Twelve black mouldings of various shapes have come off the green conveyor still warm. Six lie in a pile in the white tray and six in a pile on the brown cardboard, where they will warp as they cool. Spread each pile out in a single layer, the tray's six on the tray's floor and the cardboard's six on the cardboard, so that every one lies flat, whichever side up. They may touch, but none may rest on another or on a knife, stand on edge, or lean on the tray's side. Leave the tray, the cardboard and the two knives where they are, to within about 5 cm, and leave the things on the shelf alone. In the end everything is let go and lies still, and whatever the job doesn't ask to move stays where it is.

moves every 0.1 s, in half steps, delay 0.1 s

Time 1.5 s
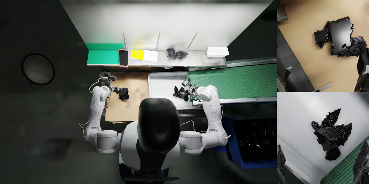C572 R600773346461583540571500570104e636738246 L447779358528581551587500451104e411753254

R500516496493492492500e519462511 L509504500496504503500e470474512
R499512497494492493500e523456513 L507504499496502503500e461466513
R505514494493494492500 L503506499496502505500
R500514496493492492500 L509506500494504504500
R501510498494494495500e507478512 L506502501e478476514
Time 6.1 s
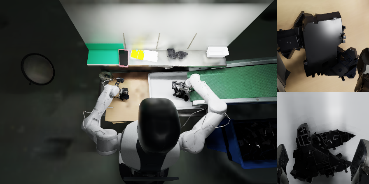C572 R597809355465594497504504600093e625707290 L462811356528592529591484463104e410748268

R569562490495470478500e435500553 L512532508
R528548493497488488500 L508522506
R499532493 L507516503
R497520496 L506514505
R496512498500500500460 L505510503500500500460
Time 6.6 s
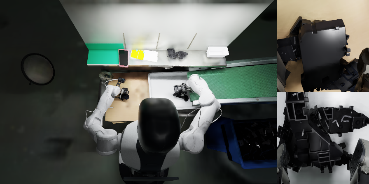C572 R606818354476597492491506599092e615706299 L463816358528592528591484463104e413750269

R496506498499500502460e490496506 L504504500500500500460
R496502498499500502460e490494506 L502500501500500500460
R502500501500500500460 L504500500500500500460
R502500501500500500460 L504500500500500500460
R500500500500500500460 L503500499498500499460
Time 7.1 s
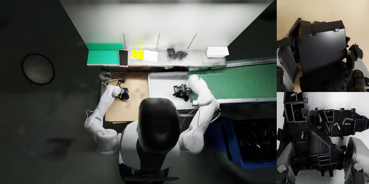C572 R605819354475597491491507599072e614705300 L463817358528592529592484463073e413750269

R498478499 L503478499
R498456499 L500456500
R503440504 L497440505e477478507
R503440504 L497438505e476476509
R501464503e501464498 L498464504
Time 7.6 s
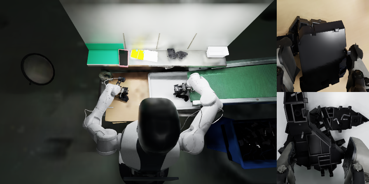C572 R605809354475596491491507599072e616700299 L464807358528592527592483464073e411748270

R501486503e494480504 L499486502
hold
hold
hold
hold
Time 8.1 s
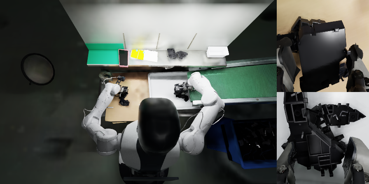C572 R605808354475596491491507599072e616696298 L464805358528592528591483463073e412747272

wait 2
R473502487502502501490 L521504517503500504490
R446504474504504502490 L543508531504500506490
R434502467501504503490 L557508534505502504490
R435500469501504503490 L554508536504500506490
R433500468503504504490 L553510538504500506490
R436502467e494476499 L556508535502502505490
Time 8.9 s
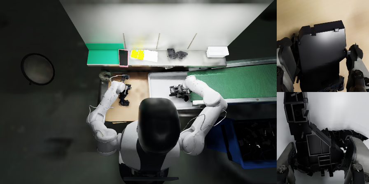C572 R590809348474596495495504600072e617691297 L475808366523592531592490463073e420748279

R436502467501504503490e490480502 L554508536504500506490
R438504468502504501490 L555508539504500506490e546490544
R438502468501502503490 L552508535504502506490e547488542
R433502468501502503490 L549510536504502506490
R430502469504504502490 L552512535504500506490
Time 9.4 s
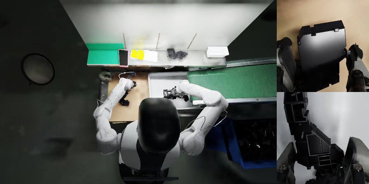C572 R574810341472596498499502600072e615688298 L487810375518592534593496463073e432747288

R433504468 L549512532504500506490
R443524471501502503490e497524507 L539530525
R449544476e495542511 L528550520500500504490
R469538477 L514540509
R487546490 L507540503
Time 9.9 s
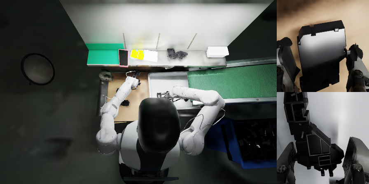C572 R561816334470596500501500600072e613692300 L495818381514593535593500463073e444746293

R497564501 L503552504
R500556496 L502548496
R498532495 L500532496
R498510499502500501522 L502510501502502501522
R498500499502500501522 L503500499502502501522
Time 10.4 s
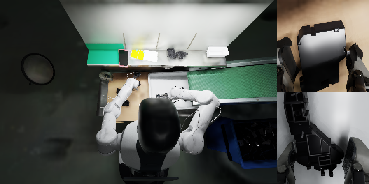C572 R561825335471596501501500600073e612698301 L495826381514593535593500463074e446747293

R509454504499506511522 L500458496509502495521
R519408511501510522507 L490420493517502492505
R543416527503522517509e578468437 L475424482516504494508
R555446528503528508507e566488445 L465444466511508496507
R550466526502526505505 L462464464505508498505
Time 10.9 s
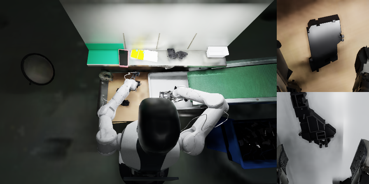C572 R568811337461592505514500599100e622693293 L491812378519588543592500460101e434749287

R549466528502526505508 L460464463505508498508
R556466526500528504508 L459462461505508498508e442504455
R555468524501526503505 L458468462504506497505e447502457
R563462530503530504506 L452462457504508497505
R574454535504536506505e544504439 L442452450505510498505
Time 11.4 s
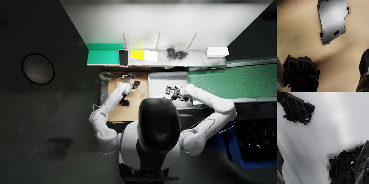C572 R579803343460590515534500594109e630691284 L482804369523586545589500455109e420749278

R583446539504540506500e545508433 L434444447508510497500
R580440542504542506500 L438444444508510497500
R546460528505524504500 L463466467504506500500
R516482512504508502500 L487488490
hold
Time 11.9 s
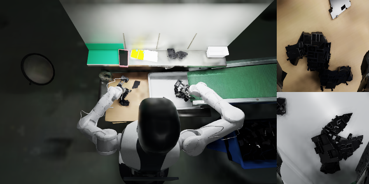C572 R594793351462588528559500581113e638691272 L469793359527584547586501449113e403742266

hold
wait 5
R520486509 L484488486
R538474518 L469474472
R552466527 L460466468
R552464525 L460464468
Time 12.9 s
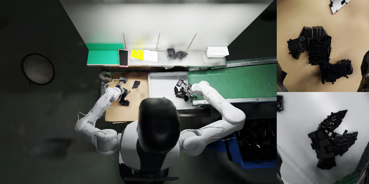C572 R600789353461588527558501581113e639690271 L465789354528584547586500449113e400740263

R532476517 L475480482
R512490508 L491494496
hold
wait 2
R496514503497508496495 L501510489501516503500
R494526504496518494495 L501524478501532507500
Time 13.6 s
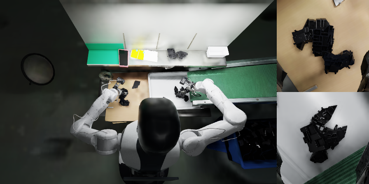C572 R605786356463588529562500579112e638690271 L462787351529584546583501445113e395736260

R488534501494520495491 L496534471502538510500
R487534498494520495494 L496534471502538510500
R489534499494520495490 L496534471502538510500
R487532500493520497493 L496534471505538509500
R488534501494520495490 L496534471505536509500
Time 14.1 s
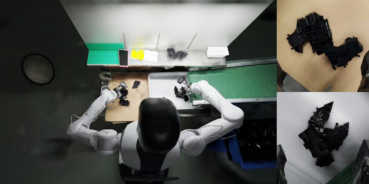C572 R603794357473591531576500565098e636690275 L462794345538585538558510419113e393732258

R488534503492520494493 L497536470503536508500
R487534500491520496490 L498534471504538506495
R488532503493520497493e487518523 L496534471506538507495
R490534502493520497490e488522521 L494534471506538507500
R488534503493520497493 L497534470506538507500
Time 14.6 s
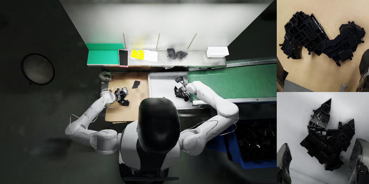C572 R601802358483594529587500549084e632693281 L462802338544585528526518405109e391730256

R488534503493520497490 L497534470506536505500
R488534503493520497494 L497534470507536503500
R489538504493520497490 L495534469507538503500
R488544506492520498493 L497534470507538503500
R489550508494516499493 L502540472507536503500
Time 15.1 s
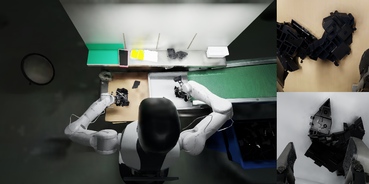C572 R598810359491596526595501531070e628698288 L462810330549585519491526404109e391730257

R490554511496512498500 L506546474505536503500
R493552510 L521556483502524501500e513512528
R494546508e485538513 L529560498500510500500e520520532
R496532505e490530506 L528546502
R495524502 L517528501
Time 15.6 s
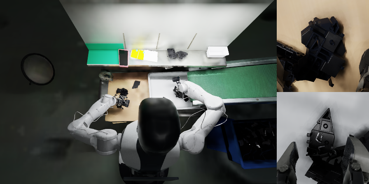C572 R598820361493597525597500525067e623704293 L466821327551585513474529408109e393732260

R496520505 L510518502
R496512505500498500460 L505510503502502501460
R497506501500498500460 L504504502502502501460e500496509
R495506496497498501460 L499502502500500500460
R494506493497498501460 L496504498499500502460
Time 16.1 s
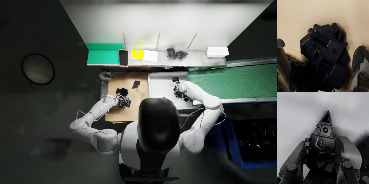C572 R598823363493597525597500526041e622707294 L468824328552585513474530408088e395734262

R494506493498500499460 L496504498499500502460
R494506493500500500460 L496504498499500502460
R494506493 L496504498499500502460
R495488502 L497486492
R493472510 L495470487
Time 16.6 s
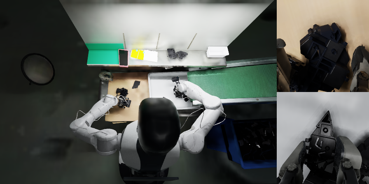C572 R597822362493597525597500526041e622706294 L468823327551585512474529408085e394733262

R492456521 L501456485501500498460
R492450527 L502452487501500498460
R493468519 L503470493501500498460
R497486512 L504486500501500498460e493486506
R498496504 L504496500501500498473e497490507
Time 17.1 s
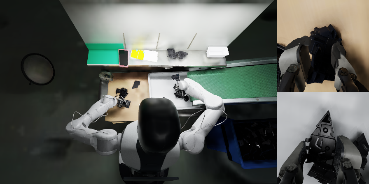C572 R596815365493597525597501526041e622703294 L467816325551585512474529408008e391729260

R498496504 L501494503500502500492
R498496504 L504494502
R498496504 L504496502
L504496502
L504498502
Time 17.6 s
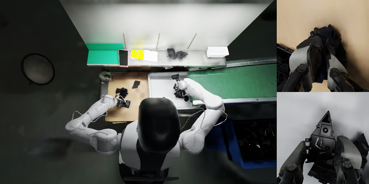C572 R596815366493597525597500526041e622703294 L467816325551585512473529408000e391728261

hold
hold
hold
hold
R485500526
R469498552502500501490
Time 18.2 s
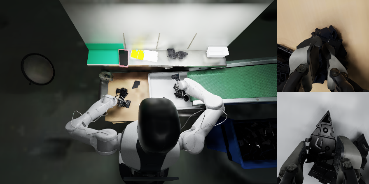C572 R595814367493597525597500525041e620704295 L468816325551585512473529408000e391728261

R463498555504498500490
R467506551504500500490
R465514554504500502490
R472514544 Le496486509
R487538523 Le496484509
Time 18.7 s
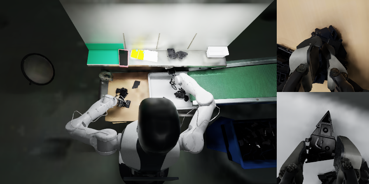C572 R586815381492596528596501526041e610709302 L468816325552585512474529408000e391728261

R498560510 L495500502
R498556499e482548500
R499534497e494532495
R501512498502502501522
R503504495501500498522
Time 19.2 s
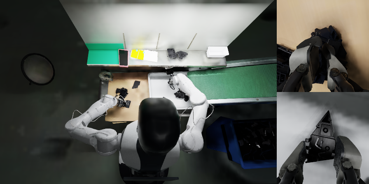C572 R585823383492595529597500526042e606715303 L468816325551585512473529408000e390725262

R503470495508498502521 L498458504498492499514
R507434499516498503506 L499418506496486500508e478454494
R519428489514488504508 L498424519496476500520e482460496
R520442476509478504507 L497452521494468499514
R525458470507476503512 L496474518490464498525
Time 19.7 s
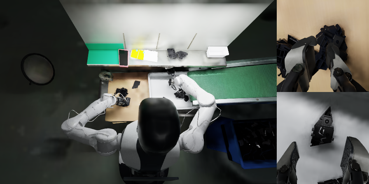C572 R586812380486592536594500534069e616708298 L467803327549585516491524403020e388720261

R525466470505474503509 L497480521490464498517
R525470470504474500513 L495484520491462496526
R527470471504476500509e542488462 L498484519491462496517
R525470470504476502513e540492461 L495484515491464496526
R524470472503476504508 L499484517492464494517
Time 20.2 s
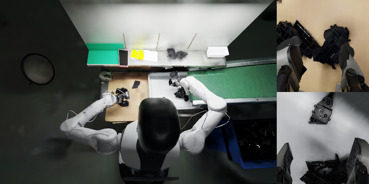C572 R591804374478591536584500554085e626702290 L466799332546586524522516404054e388719261

R524470472503474504512 L496484518492464494526
R527472471504474502509 L496486518492464494517
R526474473504478502513 L497486516493466492525
R522476477501482503509 L498488513494472493517
R517482482502486501505 L499490511496478494510
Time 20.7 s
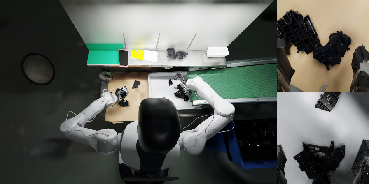C572 R595797367468589531570500572103e632699282 L465796336542585532552506415093e387719260

R511490490502492501500 L500494504497488496500
R510494489499494502508 L498496504498490499515
R510494489500492500508 L498496504499488497515
R513492491502492501505 L500496504497488496510
R510492489502492501500 L500496504497490496500
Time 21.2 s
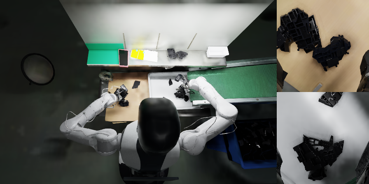C572 R597794364464589529563500577113e635698279 L465794338540584536563503423112e387719260

R511494490500494500500 L501494507499490497500
R510494489500494500500 L502494505499488497500
R509496491500494500500 L504496502497492496500
R507500494
R505502498e505508494
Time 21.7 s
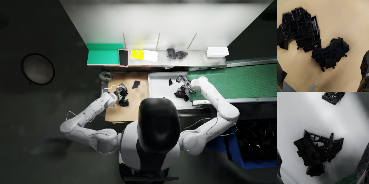C572 R599792362462588527558500581113e636697277 L464793339539584538570500428113e387719260

R505502498e505508494
R502504496
R502504496
hold
hold
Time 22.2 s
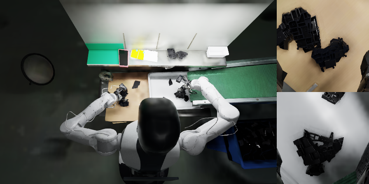C572 R599792362462588527559500581113e636698276 L465793339539584538570500428113e388720260

hold
hold
hold
R525474465 L490472540
R549446433 L482446580
R538456456 L486452571
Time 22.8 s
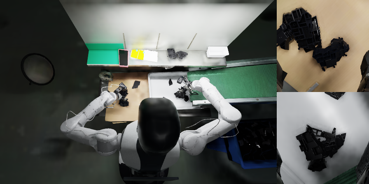C572 R604788355463589526558500581113e639698272 L463789346539585536569499428113e388720262

R509480491 L495480529
R497496501
hold
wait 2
R499520493497486496495 L493526501498500504494
R498542486495472491495 L488550501497500505494
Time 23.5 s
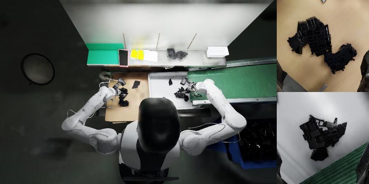C572 R605786353462589526555500583112e641698267 L462788350538584538569501428111e390722265

R498556481494466488491 L487564500495500506488
R496556480494464488493 L487566498493500506491
R496556480495464487490 L487564500493500506487
R496556480495466487493 L485564499495500506492
R494556480496466489490 L490562502496500505490
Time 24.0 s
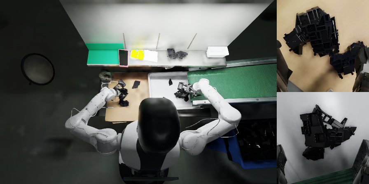C572 R605798349466593513529498596100e638699274 L458802350534587534569501428095e392726267

R496556480497464488493 L496560503496500503494
R493564481497466488491 L503554508
R489570481499468488494 L509548509497498501500
R491548487498482495500 L506528505e518526504
R486548491498492499500 L508524506e518524504
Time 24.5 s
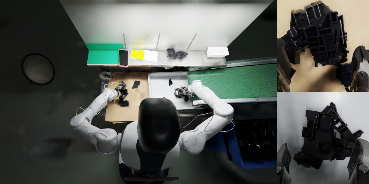C572 R604813345474596502500498600087e632704282 L459815352532589532570501428087e397732269

R485560499 L510530511
R486550493e475514530 L512526508
R492530494e481504522 L506518505
R496518500 L506514507
R495510502498500499460 L505508504500502500460
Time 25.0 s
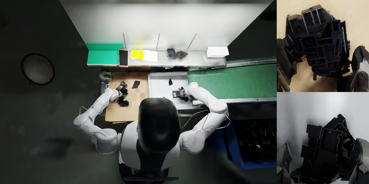C572 R602823345474596502499497600087e629707287 L460820354532589532570501429087e400736270

R496506498498500499460 L504502502500502500460
R498502499500500500460 L502502496500500500460
R498502499500500500460 L501506494497500501460
R501502498500500500460 L500504496499500502460
R501502498500500500460 L501502498500500500469
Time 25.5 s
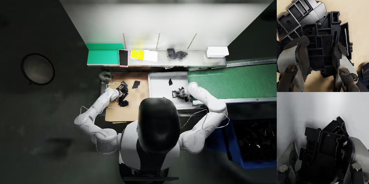C572 R601823345474597502499498600068e628707288 L460820354532589532570501428014e401736271

L501502498500500500486
hold
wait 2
R495482497 L506480510
R489462495 L513460519
R485446499 L519444531
